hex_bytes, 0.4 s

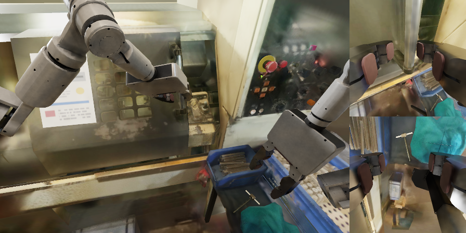R 338 560 352, -11 99 5, 29 8 -95, 101. L 20 365 613, 31 67 68, 95 -23 -21, 58. Base. Camera 797, 0 60 80, 100 0 0

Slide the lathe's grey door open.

8008008008008008000007E370F79B8397E67E96EE8007FF7FD
